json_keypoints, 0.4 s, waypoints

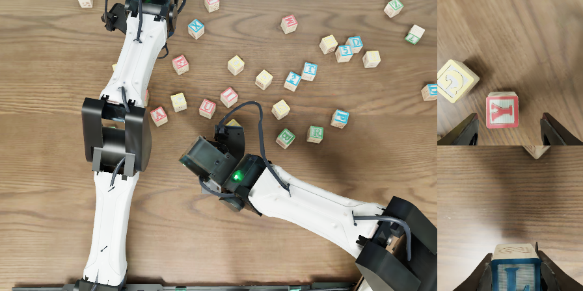R 262 26 65, 38 6 -92, 1 -100 -6, 30. L 553 218 70, 26 36 -89, 87 -50 6, 45. Camera 35 63 900, 32 -3 -95, -1 -100 3
{"right": {"points": [216.3, 18.8, 175.8, 261.9, 50.8, 66.6, 262.1, 1.0, 63.5]}, "left": {"points": [520.9, 174.7, 177.3, 580.7, 202.0, 71.8, 524.4, 234.1, 68.2]}}

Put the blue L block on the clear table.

{"right": {"points": [217.7, 23.8, 177.9, 264.9, 49.2, 69.1, 265.0, 14.8, 66.6]}, "left": {"points": [520.9, 174.7, 177.4, 580.9, 201.8, 71.9, 524.3, 234.2, 68.3]}}
